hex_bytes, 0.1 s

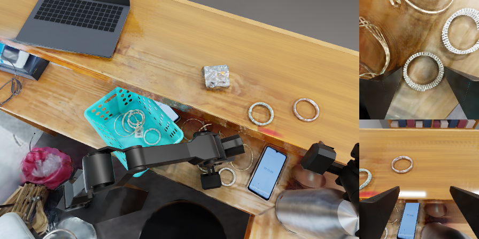R 376 493 102, 28 64 72, 93 0 -36, 86. L 97 766 121, 14 99 2, 15 0 -99, 71. Camera 779, 0 94 35, 100 0 0

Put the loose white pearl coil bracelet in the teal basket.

800800800800800800000800800800800800800A73
